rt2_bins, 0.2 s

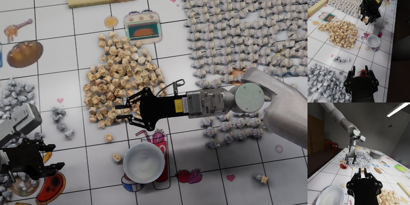R 361 101 148, 4 100 1, 95 -4 30, 13. L 308 267 73, 11 -62 -78, -91 -38 17, 41. Camera 118 75 894, 32 -5 -95, -16 -99 0

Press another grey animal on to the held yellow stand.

0 128 128 128 128 128 128 255 124 139 118 154 113 114 102
